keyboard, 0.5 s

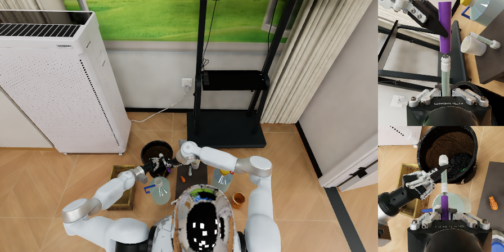R -106 1161 591, -46 88 9, 88 43 20, 16. L -144 1213 691, 67 30 68, 2 91 -42, 15. Camera 1549, 2 78 63, 100 -2 0

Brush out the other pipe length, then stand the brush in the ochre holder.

R> d37 r37 s77 x16 L> f1 s1 x15
